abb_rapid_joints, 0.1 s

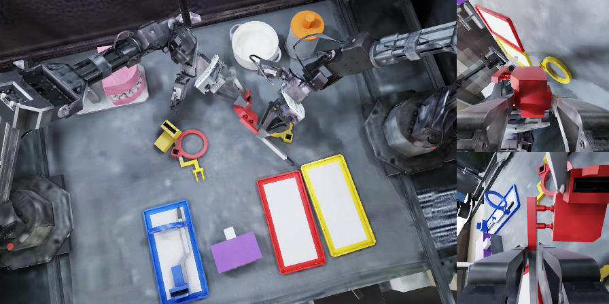R joints -37 1 53 94 48 -77, 66 -103 92, -34 79 -51, 63 -20 -75, 9. L joints 36 45 -19 112 -77 60, 152 -85 96, -70 -57 -44, 65 -25 -71, 43. Camera -159 20 887, 24 -5 -97, -23 -97 -1
T_ROB_R: MoveAbsJ [-36.9,0.6,52.8,94.0,48.3,-76.9], vmax, fine, tool0;
T_ROB_R: g_MoveTo 9.4;
T_ROB_L: MoveAbsJ [36.1,45.3,-19.1,112.2,-76.6,59.6], vmax, fine, tool0;
T_ROB_L: g_MoveTo 43.4;

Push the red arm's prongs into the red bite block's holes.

T_ROB_R: MoveAbsJ [-37.5,1.2,52.7,94.1,48.6,-77.7], vmax, fine, tool0;
T_ROB_R: g_MoveTo 0.0;
T_ROB_L: MoveAbsJ [36.0,45.2,-18.7,112.2,-76.3,59.8], vmax, fine, tool0;
T_ROB_L: g_MoveTo 0.0;
